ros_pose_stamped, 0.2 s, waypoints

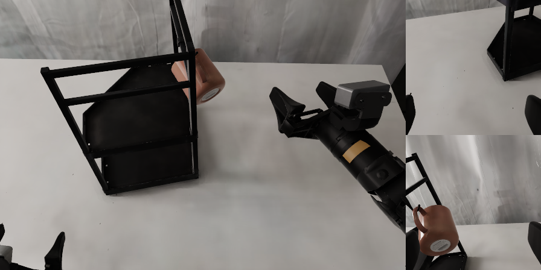R 382 -163 298, 89 45 -8, 42 -87 -27, 100. L 176 292 144, 92 0 -38, -6 -99 -13, 100. Camera -6 -10 707, 59 2 -81, 3 -100 0
right_pose: {position: {x: 0.3815, y: -0.1630, z: 0.2982}, orientation: {x: -0.730, y: -0.073, z: -0.634, w: 0.245}}
right_gripper: {position: 0.0998}
left_pose: {position: {x: 0.1756, y: 0.2921, z: 0.1441}, orientation: {x: -0.829, y: 0.060, z: -0.556, w: 0.037}}
left_gripper: {position: 0.0998}

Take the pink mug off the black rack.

right_pose: {position: {x: 0.4075, y: -0.1295, z: 0.2868}, orientation: {x: -0.727, y: -0.093, z: -0.608, w: 0.306}}
